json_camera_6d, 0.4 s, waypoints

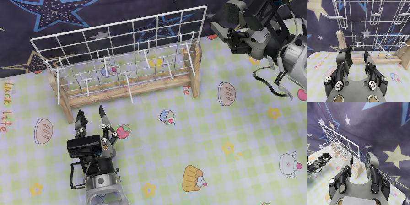R 130 -166 789, -79 -50 36, 59 -76 26, 37. L -144 23 938, -20 -95 23, 98 -19 5, 34. Camera 1044, 0 -33 -95
{"right": {"position": [0.130, -0.166, 0.789], "rotation": [-0.142, -0.421, -0.896, 0.594, -0.760, 0.263], "gripper": 0.037}, "left": {"position": [-0.144, 0.023, 0.938], "rotation": [0.001, -0.231, -0.973, 0.981, -0.190, 0.046], "gripper": 0.034}}

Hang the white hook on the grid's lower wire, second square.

{"done": true}
